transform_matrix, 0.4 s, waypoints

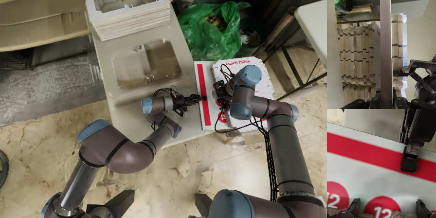R 628 -271 116, 0 14 -99, 94 35 4, 88. L 631 -197 118, 20 -96 -18, 3 -18 98, 17. Camera 325 -28 1036, 26 4 -96, 4 -100 -3
right matrix: -0.353 0.936 -0.005 0.628 0.927 0.351 0.136 -0.271 0.129 0.044 -0.991 0.116; gripper: 0.088
left matrix: 0.980 0.027 0.198 0.631 0.199 -0.178 -0.964 -0.197 0.009 0.984 -0.179 0.118; gripper: 0.017

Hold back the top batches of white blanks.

right matrix: -0.345 0.938 -0.009 0.634 0.931 0.344 0.123 -0.325 0.119 0.034 -0.992 0.109
left matrix: 0.981 0.024 0.193 0.632 0.194 -0.188 -0.963 -0.195 0.013 0.982 -0.189 0.120; gripper: 0.000
